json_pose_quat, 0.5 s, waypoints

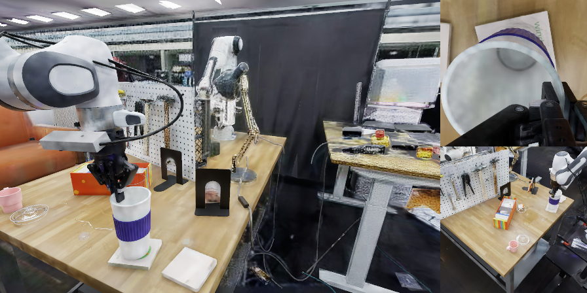R 415 -46 161, 2 -7 -100, -16 98 -7, 9. Camera 120 -478 438, 84 45 -30, 47 -88 3
{"arm": {"position": [0.415, -0.046, 0.161], "rotation": [0.005, -0.080, 0.996, -0.037], "gripper": 0.009}}

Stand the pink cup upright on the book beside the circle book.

{"arm": {"position": [0.417, -0.047, 0.179], "rotation": [0.004, -0.081, 0.996, -0.036], "gripper": 0.038}}
